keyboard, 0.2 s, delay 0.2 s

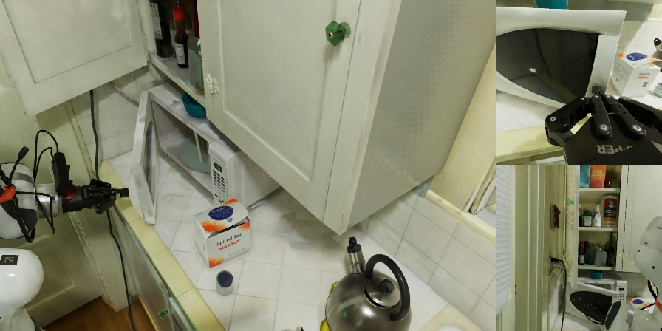R -350 798 810, 88 25 40, 42 -3 -91, 0. Camera 944, 0 65 76, 100 0 0

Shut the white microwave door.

> d43 w11 q3
